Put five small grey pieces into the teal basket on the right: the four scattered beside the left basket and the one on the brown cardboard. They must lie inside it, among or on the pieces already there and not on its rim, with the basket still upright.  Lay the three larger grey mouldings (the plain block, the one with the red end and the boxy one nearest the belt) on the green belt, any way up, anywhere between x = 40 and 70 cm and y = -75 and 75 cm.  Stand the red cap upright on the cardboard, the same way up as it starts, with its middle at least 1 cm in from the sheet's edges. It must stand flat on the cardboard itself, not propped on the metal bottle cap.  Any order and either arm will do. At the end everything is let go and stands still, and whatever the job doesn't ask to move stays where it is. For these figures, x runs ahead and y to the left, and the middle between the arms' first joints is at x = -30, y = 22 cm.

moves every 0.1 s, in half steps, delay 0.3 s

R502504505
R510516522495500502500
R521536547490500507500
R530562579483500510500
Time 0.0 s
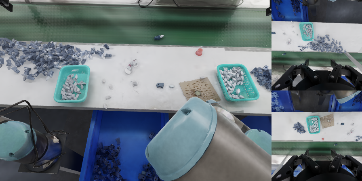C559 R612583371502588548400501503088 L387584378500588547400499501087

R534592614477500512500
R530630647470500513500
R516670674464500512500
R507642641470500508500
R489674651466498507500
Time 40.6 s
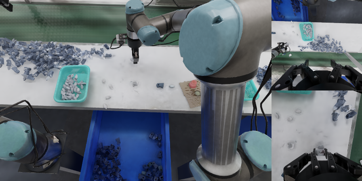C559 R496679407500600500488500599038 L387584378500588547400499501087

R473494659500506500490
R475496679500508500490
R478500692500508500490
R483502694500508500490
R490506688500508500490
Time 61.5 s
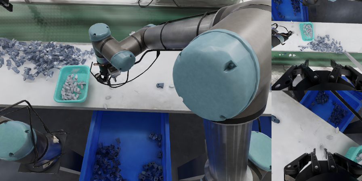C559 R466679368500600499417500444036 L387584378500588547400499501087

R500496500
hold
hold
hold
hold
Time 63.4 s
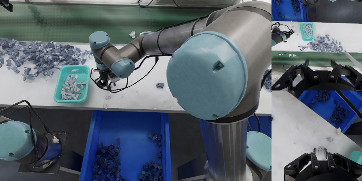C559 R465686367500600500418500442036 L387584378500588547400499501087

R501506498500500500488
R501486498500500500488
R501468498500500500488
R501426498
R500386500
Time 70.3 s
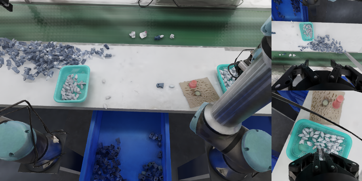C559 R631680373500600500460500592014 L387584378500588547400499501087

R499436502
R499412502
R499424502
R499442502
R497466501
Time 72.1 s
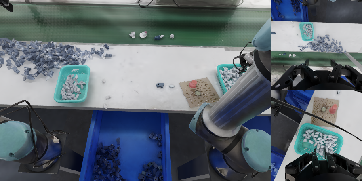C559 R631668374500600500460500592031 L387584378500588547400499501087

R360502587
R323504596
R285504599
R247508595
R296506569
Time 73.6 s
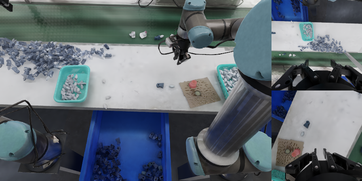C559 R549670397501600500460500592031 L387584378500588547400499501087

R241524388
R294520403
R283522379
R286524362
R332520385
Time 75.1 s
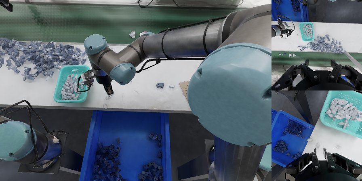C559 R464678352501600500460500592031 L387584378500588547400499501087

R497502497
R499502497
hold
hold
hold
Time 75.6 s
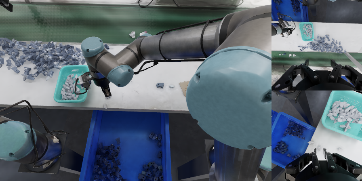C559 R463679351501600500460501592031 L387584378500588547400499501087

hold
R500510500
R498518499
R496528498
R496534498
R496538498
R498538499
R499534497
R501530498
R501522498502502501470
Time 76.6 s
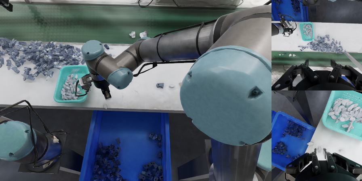C559 R463683350501600500460501592031 L387584378500588547400499501087

R500514500502502501470
R500508500502502501470
R500504500
R502502501500500500479
R502502501500500500488
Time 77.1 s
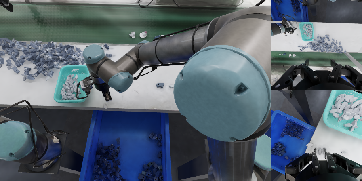C559 R462686350500600500461500592026 L387584378500588547400499501087

R502482501500500500488
R502464501500500500488
R502422501
R499384502
R499396502
R499422502
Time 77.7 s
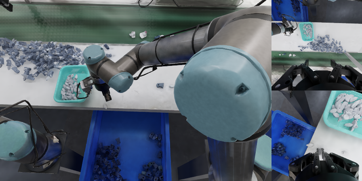C559 R463686350500600500461500592013 L387584378500588547400499501087

R499452502
R499474502
R499484502
R499490502
R499492502
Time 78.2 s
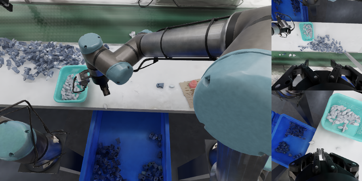C559 R463674350500600500461500592013 L387584378500588547400499501087

R499496502
hold
hold
hold
hold
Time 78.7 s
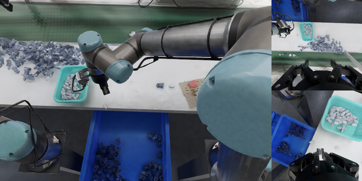C559 R462672350500600500461500592013 L387584378500588547400499501087

R506502507
R525500527
R555496553
R593492586
R636486618
R680484642
R723482657
R684486622
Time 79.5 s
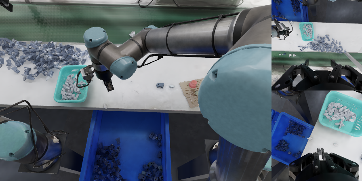C559 R468671356500600500461500592013 L387584378500588547400499501087

R715486622
R747486615
R702488588
R741488584
R775490571
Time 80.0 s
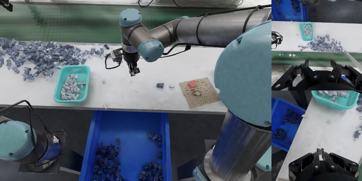C559 R500668379500600500461500592013 L387584378500588547400499501087

R725492550
R759494537
R783494515
R728496505
R751498483
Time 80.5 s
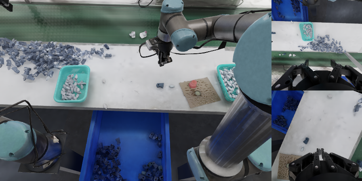C559 R537667391500600500461500592013 L387584378500588547400499501087

R761502459
R708502462
R720504439
R720508419
R727510398
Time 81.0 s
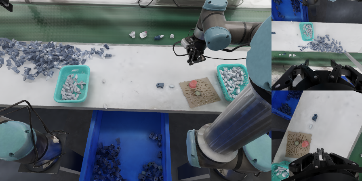C559 R576666390500600500461500592013 L387584378500588547400499501087

R722514380
R702516371
R676516371
R645516376
R615516389
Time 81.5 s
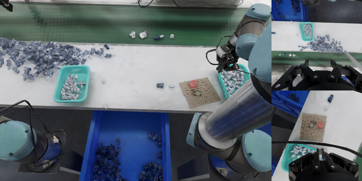C559 R610667377500600500461500592013 L387584378500588547400499501087

R587514409
R558510434
R535508456
R518504475
R508504486
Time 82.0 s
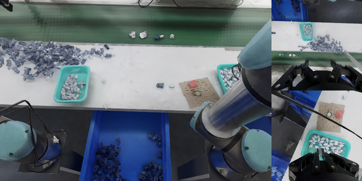C559 R629669360500600500461500592013 L387584378500588547400499501087

R502502495
hold
hold
hold
R498510499
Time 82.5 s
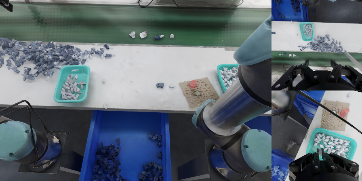C559 R631670357500600500461500592013 L387584378500588547400499501087

R498520499
R500528500
R500534500
R500538500
R500538500
R500538500
R500538500
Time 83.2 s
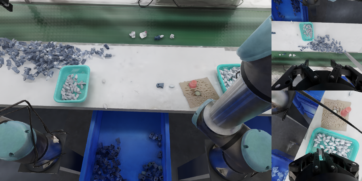C559 R631673357500600500461500592013 L387584378500588547400499501087

R500534500
R500530500
R500520500500500500518
R500512500500500500518
R500506500500500500518
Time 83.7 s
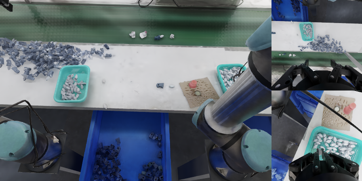C559 R631679357500600500461500592013 L387584378500588547400499501087

R500502500500500500518
R500484500500500500516
R500466500
R500438500
R500412500
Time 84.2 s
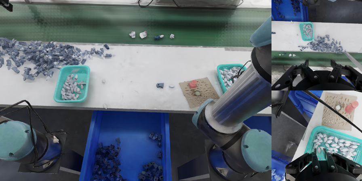C559 R631680357500600500461500592031 L387584378500588547400499501087

R500424500
R500444500
R500466500
R500482500
R499490502
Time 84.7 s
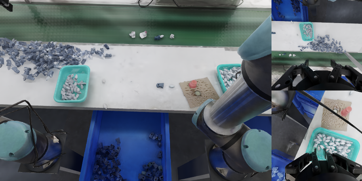C559 R631672357500600500461500592031 L387584378500588547400499501087

R501494503
R501496503
hold
hold
hold
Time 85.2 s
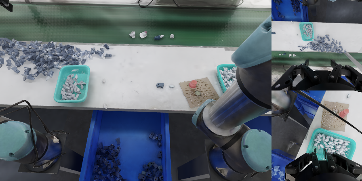C559 R631668357500600500461500592031 L387584378500588547400499501087

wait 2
R497500503499498502500
R488500512499494502500
R473498527500488500500
R454496545500478500500
R431496566500470500500
R406494583500462500500
R379494599500454500500
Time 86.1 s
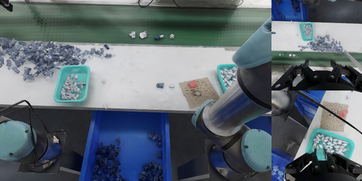C559 R629668359500600500458500591031 L387584378500588547400499501087

R349494608500446500500
R319496612500440500500
R286498610500434500500
R255502603500428500500
R304502575500444500500
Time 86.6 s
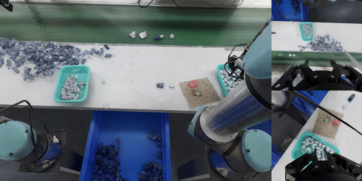C559 R612667373500600500438500579031 L387584378500588547400499501087

R282506560500442500500
R257508544500438500500
R303508530500450500500
R267510516500444500500
R239514495500440500500
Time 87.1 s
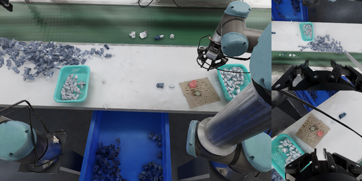C559 R580667386500600500416500555031 L387584378500588547400499501087

R287512490500452500500
R256516467500446500500
R234520442500440500500
R287516448500452500500
R263520422500446500500
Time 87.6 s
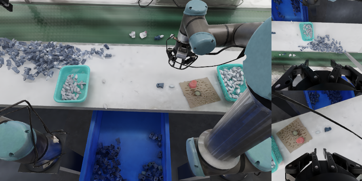C559 R548669388500600500405500531031 L387584378500588547400499501087

R253524396500444500500
R305520413500456500500
R292522387500452500500
R292524367500452500500
R287528345500448500500
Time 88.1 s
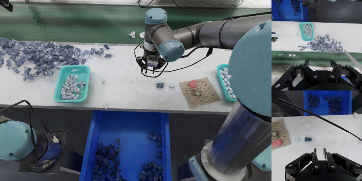C559 R508672377500600500400500500031 L387584378500588547400499501087

R333522373500460500500
R345522367500460500500
R362522368500464500500
R374522369500466500500
R393520382500470500500
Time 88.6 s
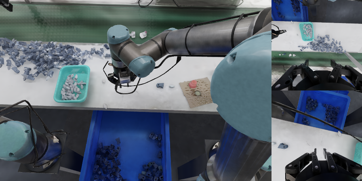C559 R482675360500600500402500478031 L387584378500588547400499501087

R421514408500478500500
R448510440500486500500
R472506465500492500500
R486504483
R493502492
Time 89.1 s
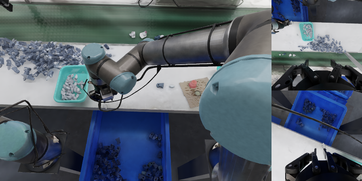C559 R463678341500600500408500462031 L387584378500588547400499501087

R497502497
hold
hold
hold
hold
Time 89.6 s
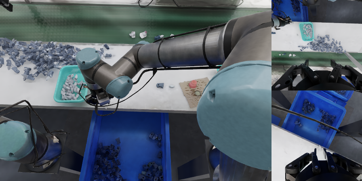C559 R461679339500600500408500460031 L387584378500588547400499501087

R498508499
R496518498500496500500
R496526498
R497534497
R499538497
R499540497
R501536498
R501530498
R501522498500500500470
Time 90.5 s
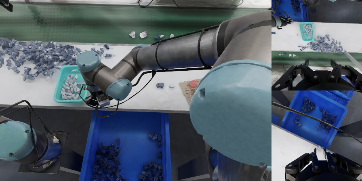C559 R461683338500600500409500459031 L387584378500588547400499501087

R501514498500500500470
R501508498500500500470
R501504498
R503502499501500498479
R503500499501500498488
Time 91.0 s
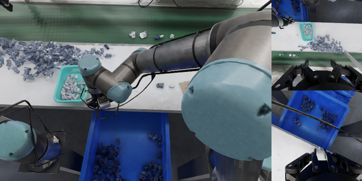C559 R460687338500600500409500459022 L387584378500588547400499501087

R503482499501500498488
R503464499500500500488
R502424501
R497384501
R497396503
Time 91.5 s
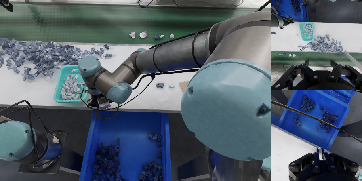C559 R461686338501600500409500459013 L387584378500588547400499501087

R498420504
R499450502
R499472502
R499484502
R498490504
